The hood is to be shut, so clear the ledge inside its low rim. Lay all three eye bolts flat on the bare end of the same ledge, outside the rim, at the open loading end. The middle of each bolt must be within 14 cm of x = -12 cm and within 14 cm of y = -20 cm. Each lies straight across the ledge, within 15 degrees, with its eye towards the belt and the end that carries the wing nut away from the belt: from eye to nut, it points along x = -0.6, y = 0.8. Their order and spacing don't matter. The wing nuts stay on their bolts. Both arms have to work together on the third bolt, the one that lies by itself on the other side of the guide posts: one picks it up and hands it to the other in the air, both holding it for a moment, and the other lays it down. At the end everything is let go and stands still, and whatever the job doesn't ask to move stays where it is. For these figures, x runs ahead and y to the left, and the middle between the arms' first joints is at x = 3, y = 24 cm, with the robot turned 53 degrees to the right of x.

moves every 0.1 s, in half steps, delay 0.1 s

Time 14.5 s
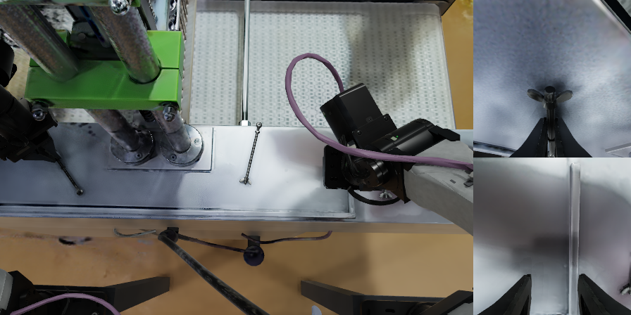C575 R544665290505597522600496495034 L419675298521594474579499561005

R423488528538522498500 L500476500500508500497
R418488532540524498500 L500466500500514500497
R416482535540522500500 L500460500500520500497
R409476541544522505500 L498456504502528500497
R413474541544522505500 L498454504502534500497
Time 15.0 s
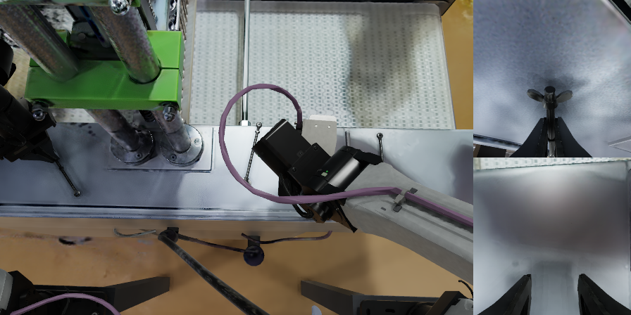C575 R529667291511592538599493489034 L419673298521593471582499557005

R418474536542520504500 L500454504504538500497
R440474532534518504500 L502458502504530500497
R451474529530516503500 L502462500504528500497
R457476526528514503500 L502464502504526500497
R454478521526512503500 L501464508506526501497
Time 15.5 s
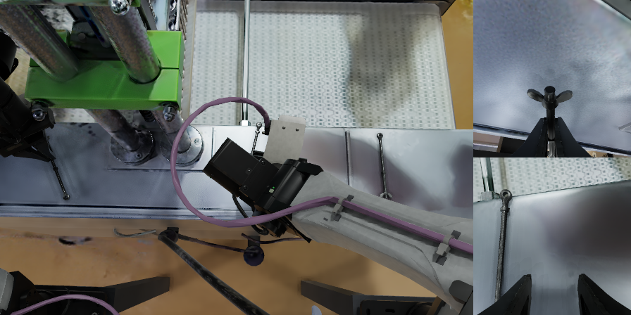C575 R518667294514585551598494481034 L419670297517593467590499543005

R458480518524510503500 L501464510506522501497
R464480516520508502500 L499466508506520501497
R470480517518508502500 L499468506506516503497
R472480515518508502500 L501470506506516503497
R472480513516506502500 L501470508506514501497
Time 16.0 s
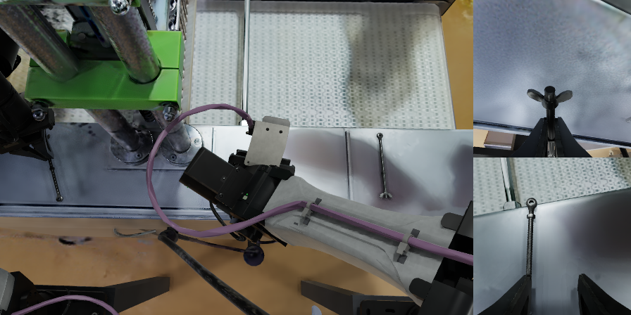C575 R512667295516581557598496478034 L419669297513593465594499534005

R475482509516506500500 L501468508506514501497
R479482510514504501500 L501466510508528501497
R485482508512504501500 L501466508508542501497
R489484509510504501500 L501468508506536501497
R489484509510504501500 L501468508506524501497
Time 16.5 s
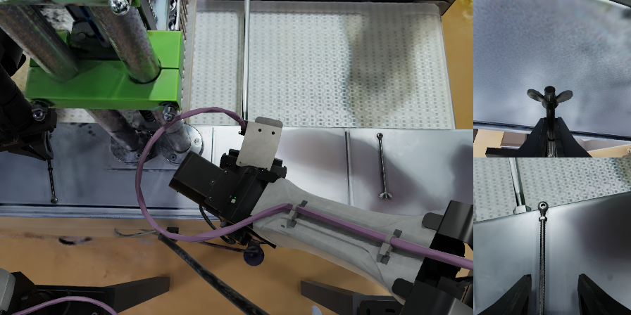C575 R510666296516579559597497477034 L419668296509593464598499520005

R489484509508502501500 L499470510506514501497
R489484507508502501500 L499472508506508501497
R491486505506502501500 L499474508506506501497
R496490504 L501474508508506501497
L501476508506504501497
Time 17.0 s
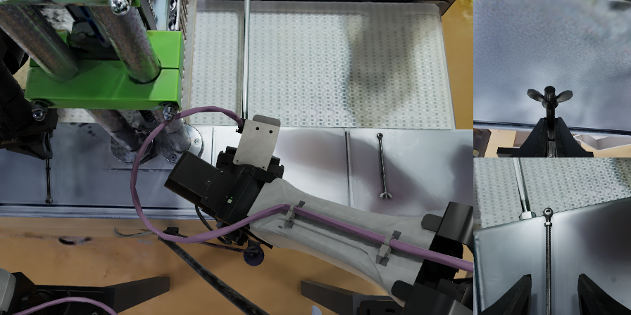C575 R509664297516577561597498476034 L418666297507593465599498516005

L501484506
L502492502
hold
hold
hold
